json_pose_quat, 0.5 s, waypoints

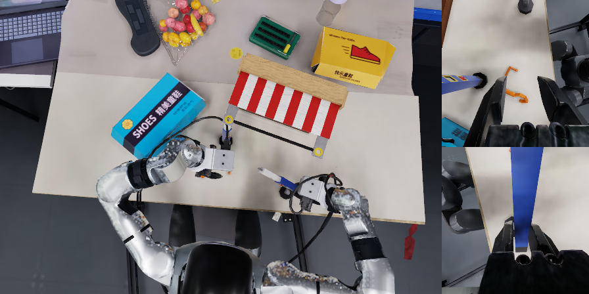R 235 -182 78, 13 62 -77, 98 -17 2, 18. L 252 35 125, -3 -54 -84, -100 2 2, 40. Camera 154 24 919, 19 3 -98, 17 -99 1
{"right": {"position": [0.235, -0.182, 0.078], "rotation": [0.208, -0.718, -0.609, -0.264], "gripper": 0.018}, "left": {"position": [0.252, 0.035, 0.125], "rotation": [0.210, 0.674, -0.682, 0.191], "gripper": 0.040}}

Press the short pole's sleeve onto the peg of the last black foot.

{"right": {"position": [0.232, -0.178, 0.087], "rotation": [0.291, -0.689, -0.532, -0.398], "gripper": 0.003}, "left": {"position": [0.242, -0.025, 0.092], "rotation": [0.246, 0.663, -0.668, 0.233]}}
